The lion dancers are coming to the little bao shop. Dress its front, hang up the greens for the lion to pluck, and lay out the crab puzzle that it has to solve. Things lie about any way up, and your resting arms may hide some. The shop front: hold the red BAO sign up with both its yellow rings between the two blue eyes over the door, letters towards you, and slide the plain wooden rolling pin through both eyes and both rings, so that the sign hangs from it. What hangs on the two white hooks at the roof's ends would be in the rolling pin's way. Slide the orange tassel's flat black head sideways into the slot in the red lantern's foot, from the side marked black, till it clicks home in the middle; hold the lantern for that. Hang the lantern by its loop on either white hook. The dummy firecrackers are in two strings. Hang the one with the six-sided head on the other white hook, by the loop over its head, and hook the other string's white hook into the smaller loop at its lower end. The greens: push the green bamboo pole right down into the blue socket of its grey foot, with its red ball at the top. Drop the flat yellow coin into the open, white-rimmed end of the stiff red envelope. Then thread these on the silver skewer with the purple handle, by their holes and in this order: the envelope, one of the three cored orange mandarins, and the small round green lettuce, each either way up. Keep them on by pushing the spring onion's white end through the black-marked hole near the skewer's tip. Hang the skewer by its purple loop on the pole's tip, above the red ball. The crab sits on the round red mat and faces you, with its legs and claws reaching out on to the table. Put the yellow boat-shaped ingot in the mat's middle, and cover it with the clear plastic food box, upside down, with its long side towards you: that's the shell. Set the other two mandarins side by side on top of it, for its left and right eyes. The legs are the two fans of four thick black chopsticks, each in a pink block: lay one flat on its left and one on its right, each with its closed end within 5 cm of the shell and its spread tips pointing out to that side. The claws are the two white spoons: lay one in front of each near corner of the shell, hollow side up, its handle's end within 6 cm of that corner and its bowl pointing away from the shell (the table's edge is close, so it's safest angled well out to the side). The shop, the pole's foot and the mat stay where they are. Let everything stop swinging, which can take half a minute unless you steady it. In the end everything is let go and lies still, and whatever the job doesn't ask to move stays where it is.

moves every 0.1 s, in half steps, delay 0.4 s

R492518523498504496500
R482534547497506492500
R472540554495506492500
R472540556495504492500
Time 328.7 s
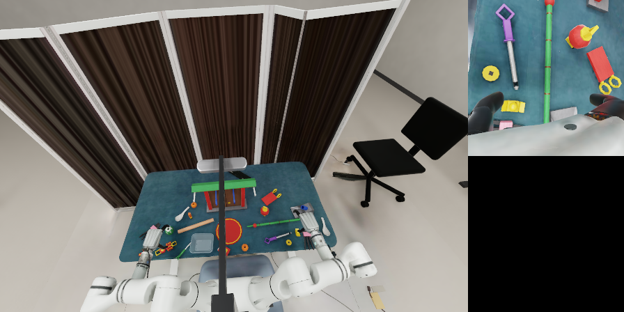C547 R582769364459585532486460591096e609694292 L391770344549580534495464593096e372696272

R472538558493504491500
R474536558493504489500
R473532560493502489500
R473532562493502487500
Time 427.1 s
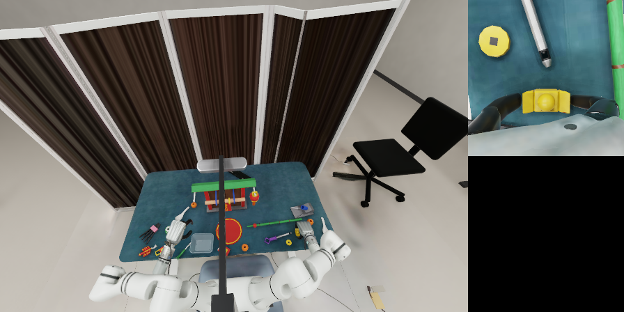C547 R592810363474597501501499600056e599707309 L430748347563567540513441580031e374699281

R500500500500500498460
R500500498500500498460
R498500500500500500460
R500488500
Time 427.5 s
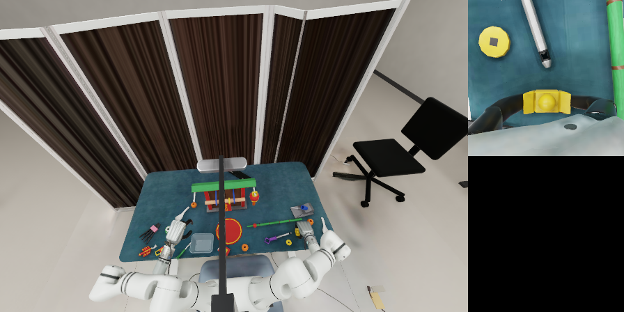C547 R592810363474597501501499600045e599708309 L430748347563567540513441580031e374699281

R500474500
R504452502
R506436504
R506454504
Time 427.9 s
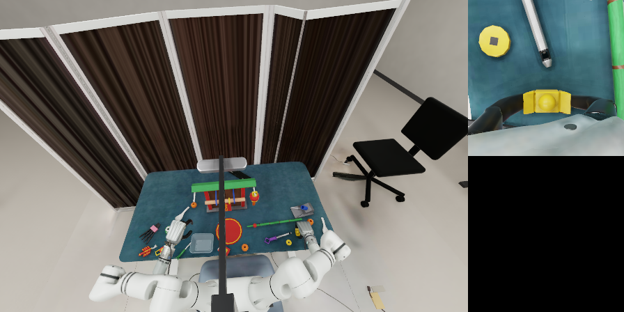C547 R592810362474597501501500600045e599706309 L430748347563567540513441580031e374699281

R504482502
hold
hold
hold
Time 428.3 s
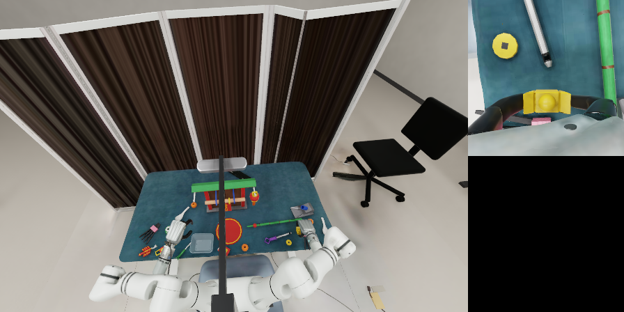C547 R592802363474597501501499600045e601700309 L430748347563567540513441580031e374699281

R474488498502494504490
R444478496501488508490
R430472495503486510490
R458482497504492506490
R458486497502490504490
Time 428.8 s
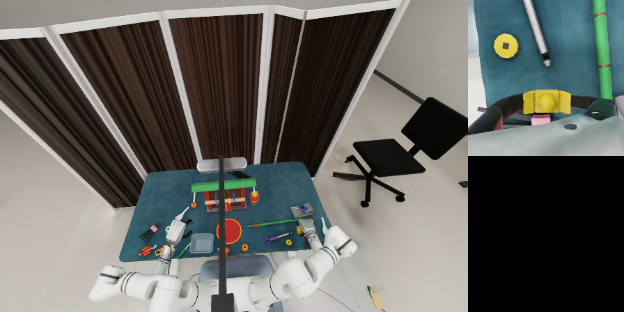C547 R592800362474597501500499600045e601698310 L430748347563567540513441580031e374699281

R442484498502486506490
R426480498503482508490
R458488499504490504490
R456490501502490504490
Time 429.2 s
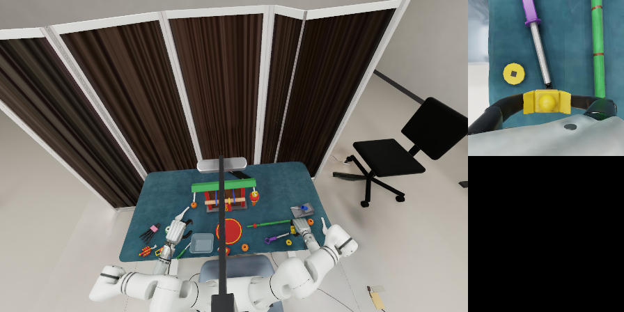C547 R581797361469595500492498600045e601696310 L430748347563567540513441580031e374699281

R440490500502486506490
R422486500504480506490
R452492500502488504490
R450496502502488504490
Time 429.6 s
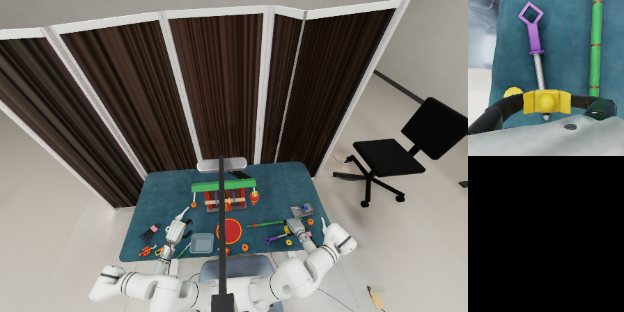C547 R570794361466594498483496598045e600695312 L430748347563567540513441580031e374699281

R438498501502484504490
R420496502504480504490
R452498502502488502490
R450500502500488502490
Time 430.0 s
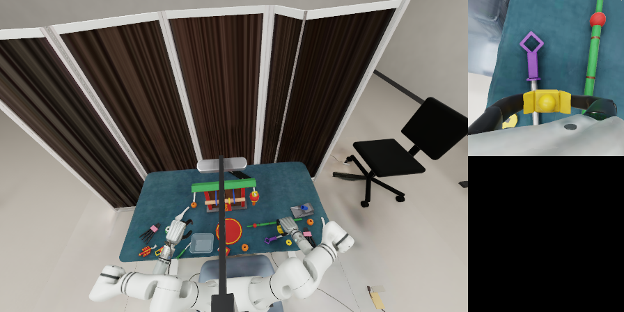C547 R560792361463593496474494596045e599696314 L430748347563567540513441580031e374699281

R440504504502482502490
R419504504502478504490
R454504505502488500490
R453504507502488500490
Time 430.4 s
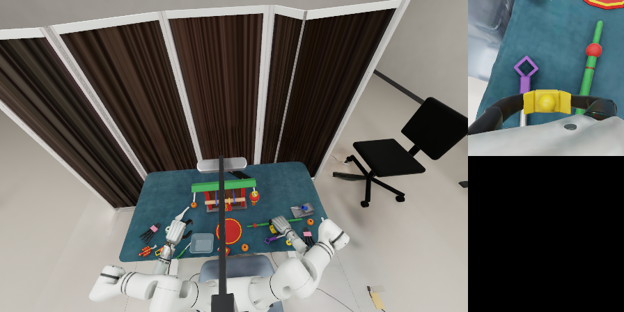C547 R548792361462592493464492593045e596697317 L430748347563567540513441580031e374699281

R439510507502482500490
R421510508502476500490
R454506505502486500490
R453508507502486498490
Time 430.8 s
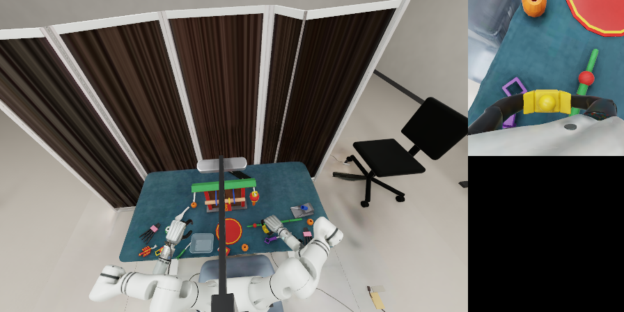C547 R537793362462592490454491588045e592699321 L430748347563567540513441580031e374699281

R441512508502482496490
R421512508502478498490
R453508507502486498490
R453508507502486498490
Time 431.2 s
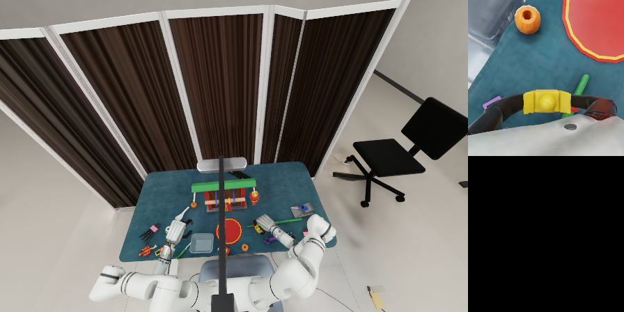C547 R526794363464592486444490582045e587701325 L430748347563567540513441580031e374699281

R441512508502482496490
R423514506502476494490
R452508504500486496490
R451506506500486496490
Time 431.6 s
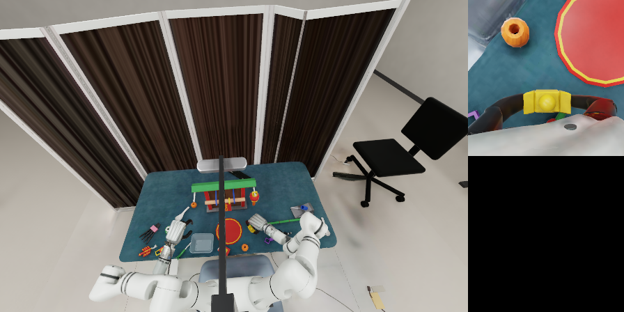C547 R514797364468593483433491574045e580703330 L430748347563567540513441580031e374699281

R441512508500482494490
R423512508502476494490
R454508505502486496490
R454508505502486496490
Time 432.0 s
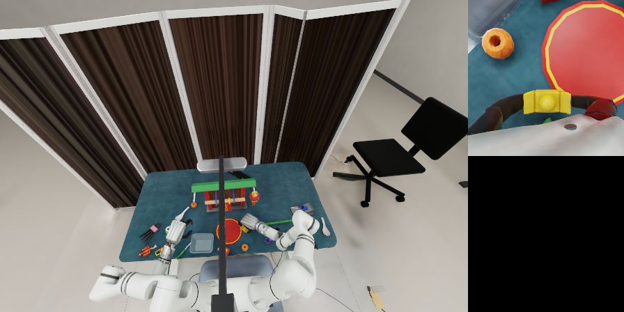C547 R504799365473594480425492566045e573704333 L430748347563567540513441580031e374699281

R443514506500482494490
R435512507503478492490
R462506505502488494490
R472510504502490496490
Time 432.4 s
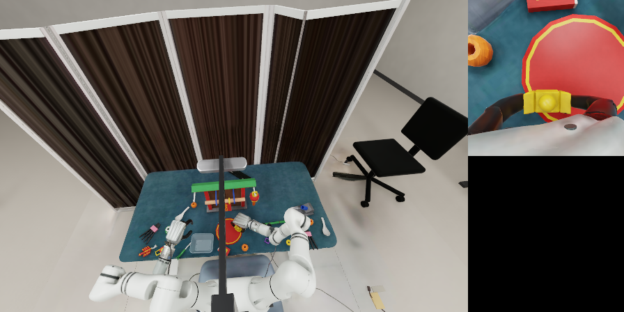C547 R493801366479595478418495557045e564704337 L430748347563567540513441580031e374699281

R472516504500490496490
R472516504502490496490
R478512502502492496490
R488508501
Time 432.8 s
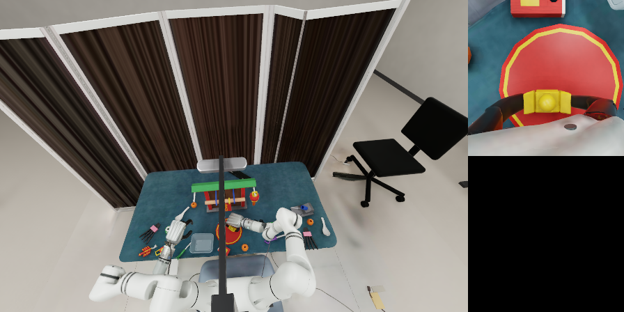C547 R484803367485596477412498548045e556705338 L430748347563567540513441580031e374699281

R494510500
R496512500
R496514498
R498514500
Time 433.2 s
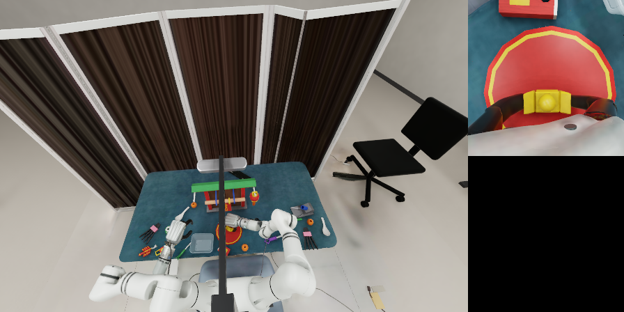C547 R479805368488596476410499543045e551707338 L430748347563567540513441580031e374699281

R498516500
R498514500
R498508500
hold
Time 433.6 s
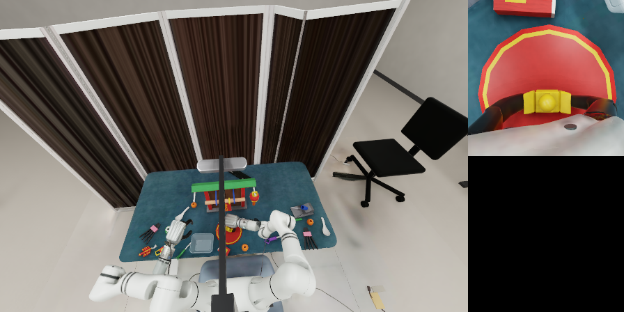C547 R478808368489597477409500542045e550709338 L430748347563567540513441580031e374699281

hold
hold
hold
R500500498500498500522
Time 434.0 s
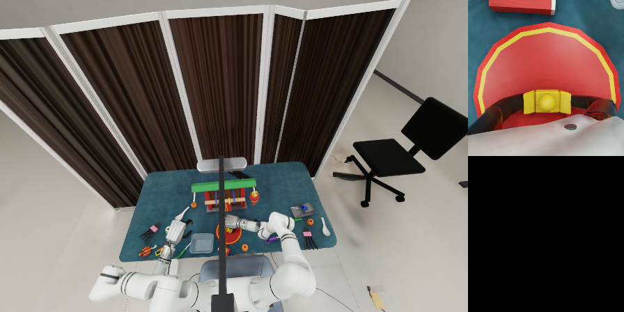C547 R478810368489597477409500542045e549711337 L430748347563567540513441580031e374699281

R500500500500498500522
R500500500500498500518
R500500500500500500506
hold
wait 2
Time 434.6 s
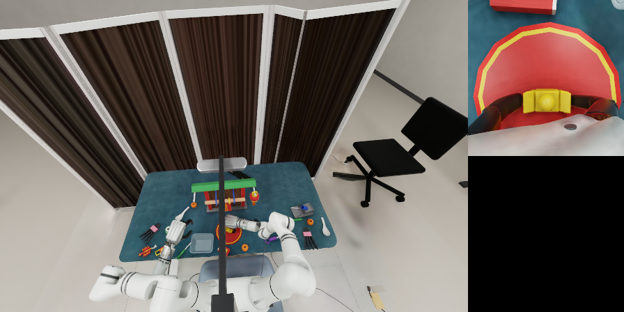C547 R478810368489597476409500542054e549711337 L430748347563567540513441580031e374699281

R500452498502498502500
R500404496502496504500
R484384477505490512500
R473394454511484515500
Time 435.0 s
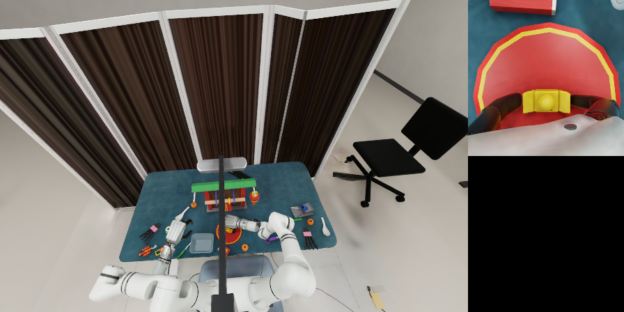C547 R478810368489597476409500542055e550709337 L430748347563567540513441580031e374699281

R454436448511482517500
R441466463513482515500
R438486467515482513500
R436502467515480513500
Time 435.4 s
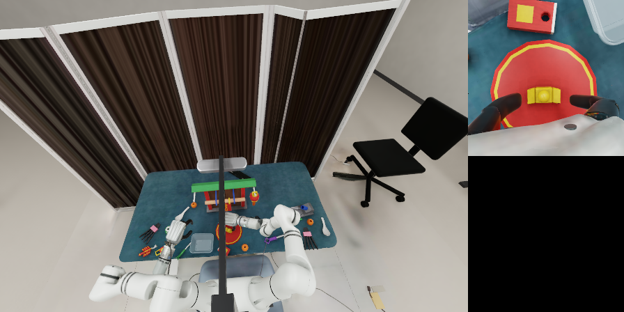C547 R476793364486597480407494536055e554699340 L430748347563567540513441580031e374699281

R442518468517480511500
R452524470516484507500
R469516480510490505500
R481514481508492503500
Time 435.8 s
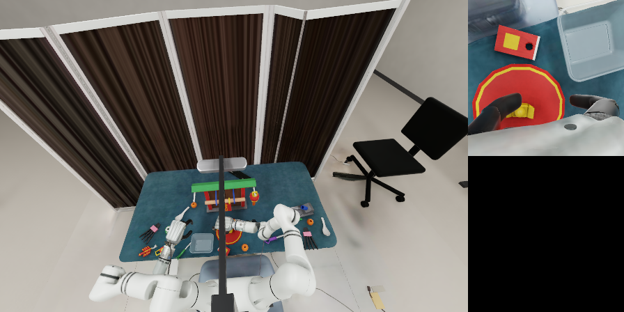C547 R464787356477597488404480520055e552701340 L430748347563567540513441580031e374699281

R488516477510490503500
R490518475508490503500
R493514481508494503500
R495510486506496502500
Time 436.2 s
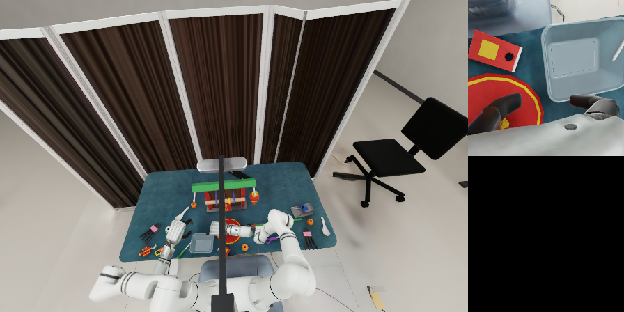C547 R457790352475597493404475511055e547708338 L430748347563567540513441580031e374699281

R495510486504496502500
R497508490504496500500
R497508490504496500500
R495508490504496500500
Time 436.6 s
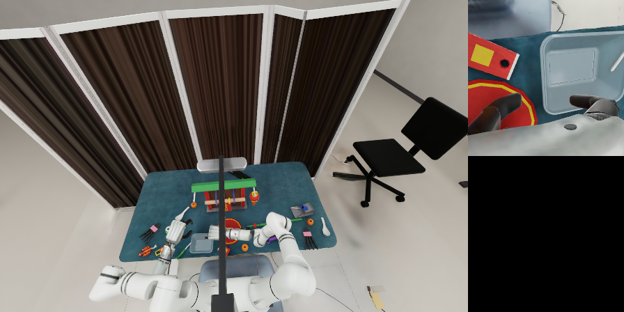C547 R455793347473596498404473504055e546712337 L430748347563567540513441580032e374699281

R497508490504496500500
R498504494
hold
hold
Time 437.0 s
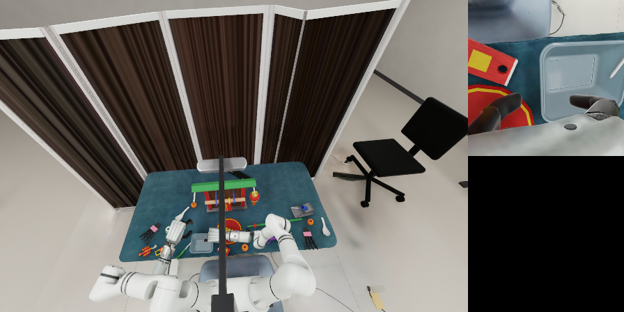C547 R454794345473596499404473500055e545714336 L430748347563567540513441580032e374699281

hold
R498516502500500500471
R496528502500500502471
R496532500500500500486
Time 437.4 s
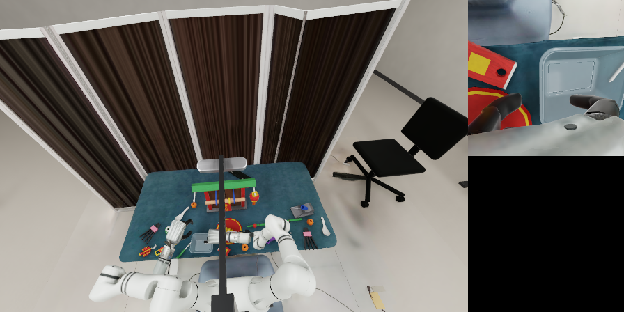C547 R454795344473596500404473499055e544715335 L430748347563567540513441580032e374699281

R498526500
R498514500
R498512500
R498512500
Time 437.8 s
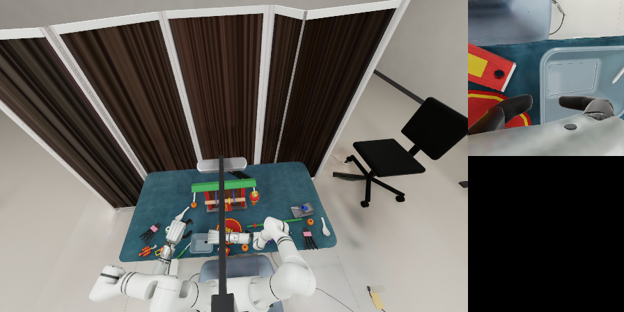C547 R453798344472596500404472499030e543718334 L430748347563567540513441580032e374699281

R500514500
R500514500
R498514500
R498512500
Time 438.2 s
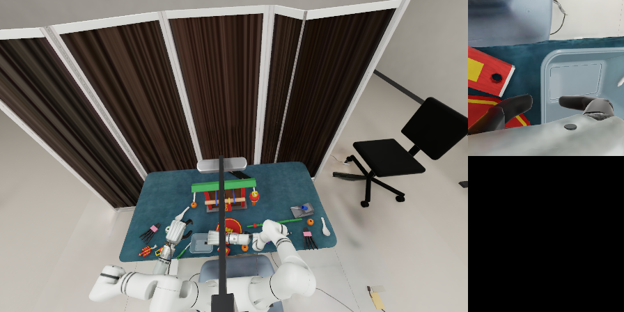C547 R453802344472596500404472499030e542721332 L430748347563567540513441580032e374699281

R498508500
hold
hold
hold
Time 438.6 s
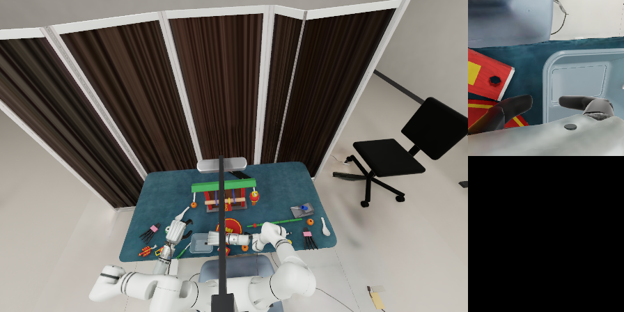C547 R453804345472596500404472499030e540723330 L430748347563567540513441580032e374699281

hold
R502500500500500500470
R502500500500502500470
R500500500500502500494
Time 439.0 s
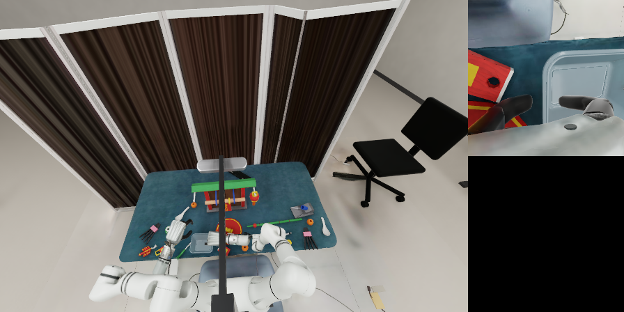C547 R452805345472596500404472499030e540724330 L430748347563567540513441580032e374699281

hold
hold
hold
R502486502
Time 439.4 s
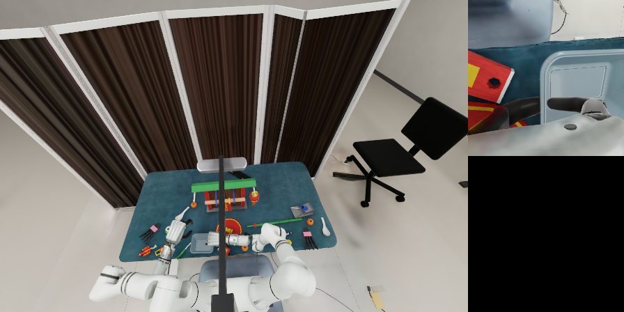C547 R453805344472596500404472499004e540724330 L430748347563567540513441580032e374699281

R502472500
R500450500
R500438500
R500456500
R500484500
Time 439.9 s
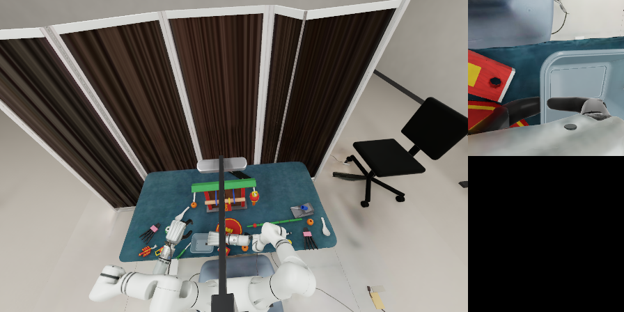C547 R453804344473596500404473500004e541722331 L430748347563567540513441580032e374699281

hold
hold
hold
R522494496492512499500 L500500500500500500540
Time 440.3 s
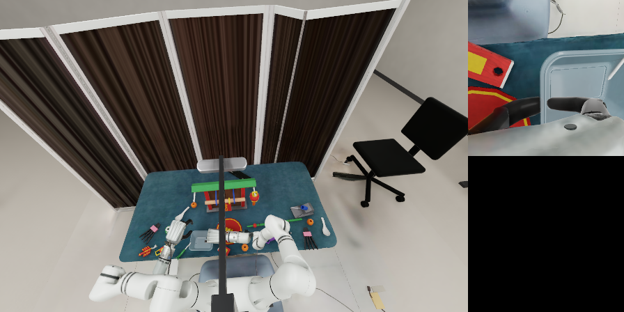C547 R453795345472596500404472500004e544715335 L430748347563567540513441580032e374699281

R547488489482526499500 L500500500500500500540
R557486490474534500500 L523508510509510513540
R553484494472534502500 L547518518516518523527
R552484496474534502500 L563520521520522526517
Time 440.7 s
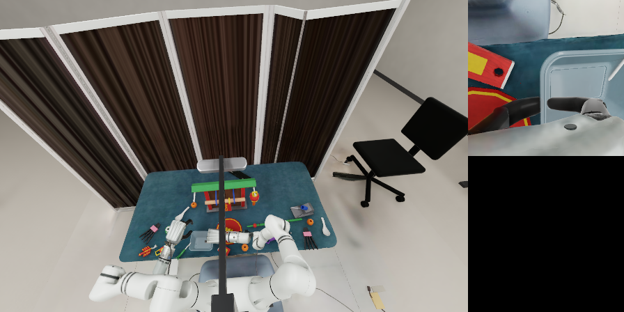C547 R454795345472596500404472501004e546715335 L430748347563567540513441580040e374699281

R554482496476534502500 L561520519520522526506
R556480496474534504500 L557518516520522526500
R560480496474534504500 L555518516522522528500
R564478497476532504500 L553518516522522528500
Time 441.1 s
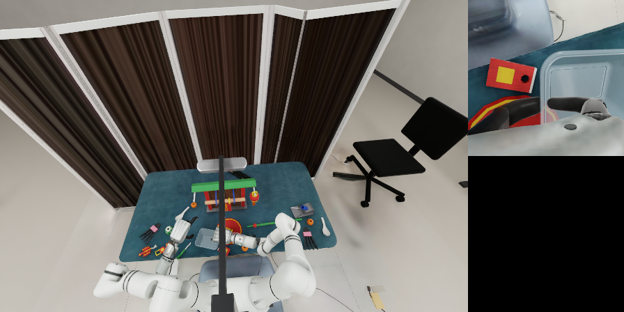C547 R464792343472596491407475526004e557714335 L436750350558571540526437574088e375702285

R567476495476532504500 L551520514520522526500
R568476497476532504500 L547520514520522528500
R570476497473532506500 L545520513522522528500
R572476499473532506500 L543518511522522528500
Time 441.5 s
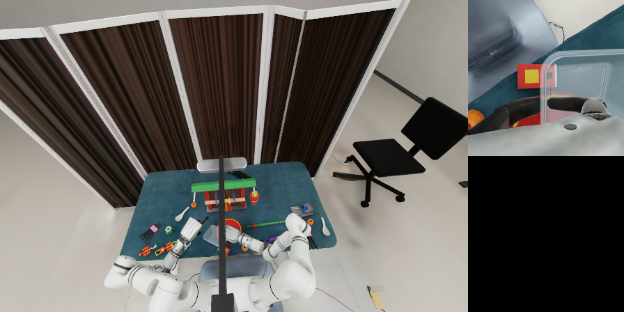C547 R476789343467593482416480551004e569712332 L446754353549575543548435558089e379706292

R572478501475532506500 L541520509520522528500
R566478503475532506500 L539520509520522528500
R564478505475532506500 L537520509522520528500
R557480512475530508500 L536520507522520528500
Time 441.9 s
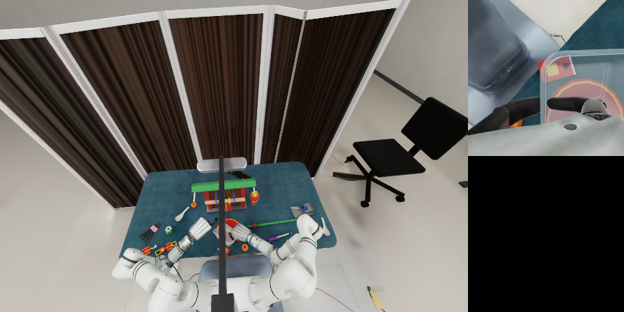C547 R491783342457586473433490574004e581707328 L456759356540578549571440538089e383707300

R553482518475530508500 L534522507520520528500
R546486524475530508500 L530522504520522530500
R538486525475530510500 L530522504520522530500
R530490532477528510500 L526522504522520530500
